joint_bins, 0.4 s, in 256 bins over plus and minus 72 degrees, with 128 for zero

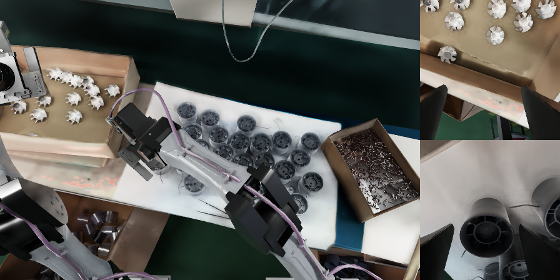R joints 51 135 115 -47 0 0, 327 174 42, 24 30 -92, 78 -63 0, 79. L joints 30 116 124 -66 8 12, 415 451 232, 53 15 -83, 27 -96 0, 87. Camera 49 25 814, 41 1 -91, 2 -100 0

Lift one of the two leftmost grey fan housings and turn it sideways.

128 127 126 130 128 128 113 128 128 128 128 128 128 255
